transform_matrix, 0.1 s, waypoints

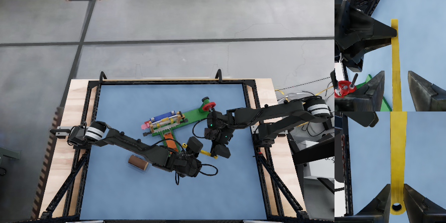R -91 -189 110, -58 37 -73, 77 -5 -64, 13. L -96 -115 141, 36 -69 -63, -57 37 -73, 24. Camera -301 10 1031, 42 1 -91, 0 -100 -1
right matrix: 0.274 0.770 -0.576 -0.091 0.927 -0.052 0.372 -0.189 0.256 -0.636 -0.728 0.110; gripper: 0.013
left matrix: -0.740 -0.570 0.356 -0.096 -0.619 0.372 -0.692 -0.115 0.262 -0.733 -0.628 0.141; gripper: 0.024

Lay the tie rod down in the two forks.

right matrix: 0.273 0.773 -0.573 -0.091 0.927 -0.051 0.372 -0.189 0.259 -0.633 -0.730 0.110; gripper: 0.000
left matrix: -0.741 -0.570 0.356 -0.092 -0.619 0.372 -0.692 -0.122 0.262 -0.733 -0.628 0.134; gripper: 0.023
